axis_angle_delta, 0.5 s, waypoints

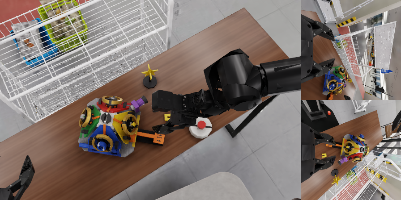R 393 -109 165, 35 43 -83, 84 -53 9, 47. L 483 290 239, 77 -47 -43, -52 -85 0, 76. Camera 152 51 1089, 31 -18 -93, -51 -86 0

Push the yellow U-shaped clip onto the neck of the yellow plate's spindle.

right position: 1.4 -6.0 -6.1; rotation: -0.79 0.61 0.03 33.8; gripper: 4.5
left position: 0.0 0.0 0.0; gripper: 7.6
